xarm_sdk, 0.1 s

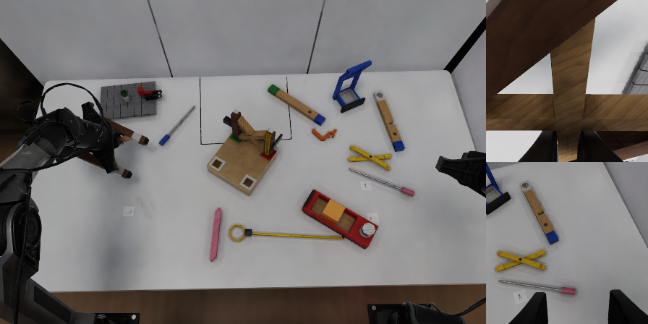R 242 -379 319, 65 -23 -72, -31 -95 2, 36. L 424 315 107, 39 -13 -91, 88 35 33, 12. Camera 1 4 861, 43 1 -90, -3 -100 -2
right.set_servo_cartesian([241.6, -379.5, 318.6, 178.5, -43.6, -17.2])
right.set_gripper_position(307)
left.set_servo_cartesian([424.3, 314.8, 106.8, 160.1, 14.5, 106.5])
left.set_gripper_position(101)

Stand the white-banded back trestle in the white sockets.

right.set_servo_cartesian([241.7, -379.4, 318.6, 178.5, -43.6, -17.2])
right.set_gripper_position(312)
left.set_servo_cartesian([426.2, 289.2, 134.9, 146.0, 1.3, 89.3])
left.set_gripper_position(0)
